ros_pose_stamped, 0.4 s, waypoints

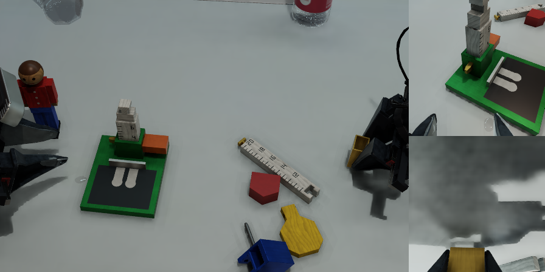R 444 -207 20, 13 48 -86, -97 26 0, 27. L 400 200 55, 41 -81 -41, -89 -45 1, 44. Camera -31 -29 623, 63 5 -77, 7 -100 0
right_pose: {position: {x: 0.4440, y: -0.2067, z: 0.0202}, orientation: {x: -0.587, y: 0.767, z: 0.158, w: 0.207}}
right_gripper: {position: 0.0271}
left_pose: {position: {x: 0.3998, y: 0.1998, z: 0.0547}, orientation: {x: 0.718, y: -0.437, z: 0.461, w: 0.286}}
left_gripper: {position: 0.0442}

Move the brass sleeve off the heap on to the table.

right_pose: {position: {x: 0.4446, y: -0.2057, z: 0.0129}, orientation: {x: -0.586, y: 0.766, z: 0.161, w: 0.211}}
right_gripper: {position: 0.0000}
left_pose: {position: {x: 0.3997, y: 0.1998, z: 0.0544}, orientation: {x: 0.718, y: -0.436, z: 0.460, w: 0.287}}
left_gripper: {position: 0.0452}
